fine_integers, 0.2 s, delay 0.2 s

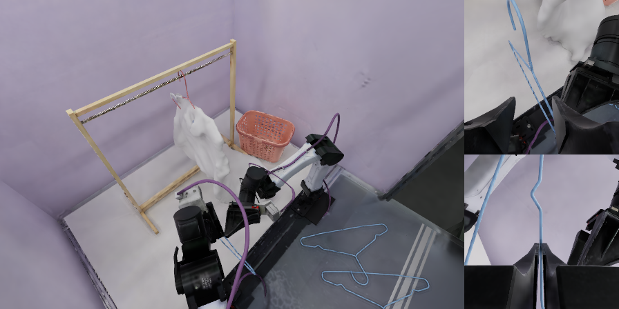R 76 157 309, -55 83 11, 24 3 97, 3. L 132 193 355, 60 -53 -59, -50 -83 24, 44. Camera -105 333 990, 44 -46 -77, -72 -70 0
7585,15696,30859,3291,-17453,-18260,304,13241,19327,35480,24129,-5173,10824,4384

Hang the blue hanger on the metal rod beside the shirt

7584,15733,30768,3197,-17453,-18291,0,13411,19220,35279,24056,-5139,10803,4360
